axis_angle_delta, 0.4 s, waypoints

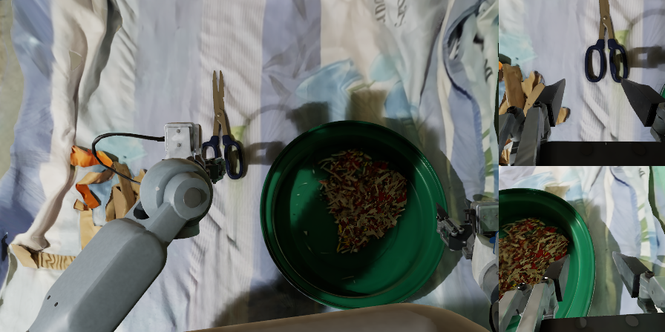R 311 -383 110, 71 0 -70, 0 -100 0, 52. L 441 67 125, 42 -5 -91, -9 -100 2, 65. Camera 103 12 1201, 29 -4 -96, -12 -99 0

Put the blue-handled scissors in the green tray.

right position: 0.0 0.0 0.0; rotation: 0.21 0.72 -0.66 0.1; gripper: 5.2
left position: 2.0 -3.7 -1.7; rotation: 0.17 0.93 0.32 4.6; gripper: 6.4
